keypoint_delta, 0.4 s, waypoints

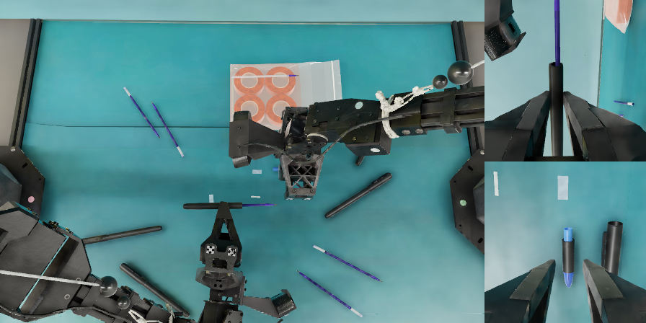R 82 778 235, -13 99 1, -2 -1 100, 20. L -26 699 136, 11 -1 99, -3 100 1, 9. Camera 801, 0 95 30, 100 0 0

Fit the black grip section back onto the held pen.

R500512499500499497500499506 L501501500499491500498508500
